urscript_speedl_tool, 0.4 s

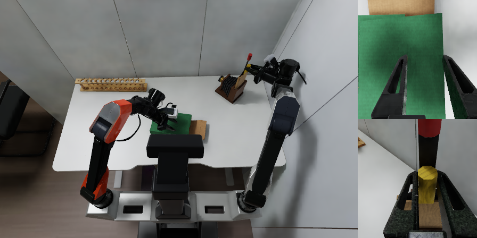R 330 724 678, -71 18 68, 69 -3 72, 17. L -30 880 439, 70 71 -12, -17 0 -99, 37. Camera 986, -1 88 48, 100 1 0

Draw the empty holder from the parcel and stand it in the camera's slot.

speedl(in_tool([-0.016, 0.004, 0.003, 0.01, 0.00, 0.00]), a=5) # right
rq_move(255) # right
speedl(in_tool([0.000, 0.000, 0.000, 0.00, 0.00, 0.00]), a=5) # left
rq_move(153) # left
